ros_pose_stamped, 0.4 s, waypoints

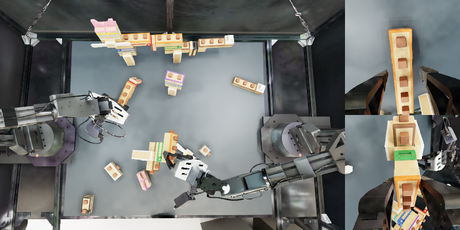R -49 -2 161, 34 69 -64, 17 62 76, 31. L 132 192 46, 18 -10 -98, 50 87 0, 48. Camera 0 0 850, 11 -2 -99, 0 -100 2
right_pose: {position: {x: -0.0489, y: -0.0022, z: 0.1605}, orientation: {x: 0.152, y: 0.893, z: 0.406, w: 0.123}}
right_gripper: {position: 0.0307}
left_pose: {position: {x: 0.1325, y: 0.1916, z: 0.0462}, orientation: {x: 0.256, y: 0.961, z: -0.027, w: 0.099}}
left_gripper: {position: 0.0485}

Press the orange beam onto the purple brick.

right_pose: {position: {x: -0.0491, y: -0.0021, z: 0.1605}, orientation: {x: 0.152, y: 0.893, z: 0.406, w: 0.122}}
right_gripper: {position: 0.0000}
left_pose: {position: {x: 0.1347, y: 0.1908, z: 0.0349}, orientation: {x: 0.255, y: 0.961, z: -0.029, w: 0.100}}
left_gripper: {position: 0.0496}
